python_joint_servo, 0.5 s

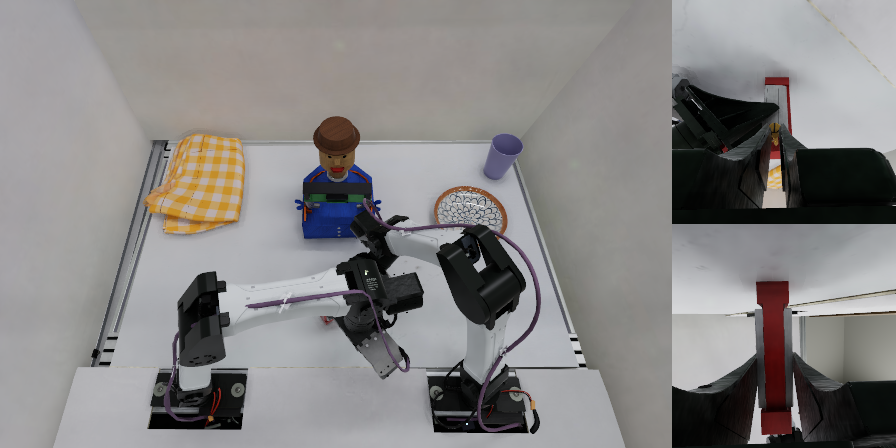R joints 36 110 67 -46 -45 90, 182 8 69, -43 58 -70, -80 -60 0, 32. L joints -75 110 99 -80 -2 67, 125 -19 134, 2 3 -100, -62 79 1, 10. Camera -139 -17 935, 53 2 -85, 1 -100 -2
right.servo_j([0.632, 1.924, 1.171, -0.810, -0.780, 1.564])
right.gripper.move(0.032)
left.servo_j([-1.316, 1.918, 1.727, -1.394, -0.030, 1.161])
left.gripper.move(0.010)

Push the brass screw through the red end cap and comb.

right.gripper.move(0.021)
left.servo_j([-1.309, 1.917, 1.697, -1.344, -0.011, 1.197])
left.gripper.move(0.000)
